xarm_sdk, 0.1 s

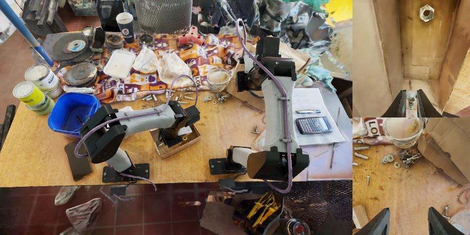R 250 -257 275, 47 0 -88, 0 -100 1, 37. L 115 48 81, 2 18 -98, -90 -42 -10, 10. Camera -179 25 874, 45 -3 -89, -7 -100 0
right.set_servo_cartesian([249.6, -257.2, 275.4, 179.6, -27.9, 0.2])
right.set_gripper_position(348)
left.set_servo_cartesian([115.2, 48.2, 81.3, -174.5, 9.2, -64.0])
left.set_gripper_position(96)

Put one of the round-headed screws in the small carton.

right.set_servo_cartesian([249.8, -257.1, 275.6, 179.6, -27.9, 0.2])
right.set_gripper_position(357)
left.set_servo_cartesian([120.5, 33.8, 54.1, -174.2, 5.5, -64.7])
left.set_gripper_position(56)
